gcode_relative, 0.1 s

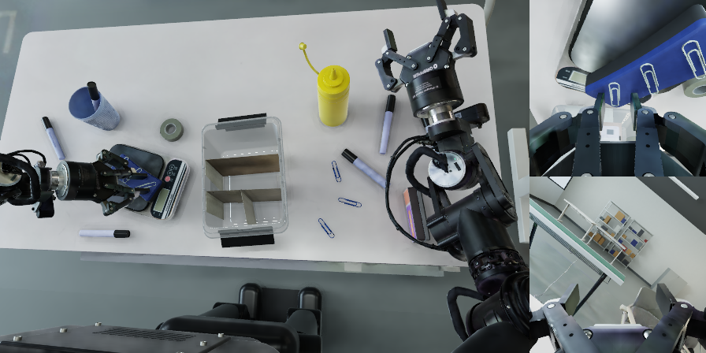R 586 -313 266, 97 22 6, 13 -77 62, 87. L 334 216 76, 17 -54 -82, 95 30 1, 30. Camera 161 -193 851, 24 17 -95, 7 -98 -16

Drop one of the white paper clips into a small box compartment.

T2 G91 G1 X0.0 Y0.0 Z0.0 A0.0 B0.0 C0.0 S29.2
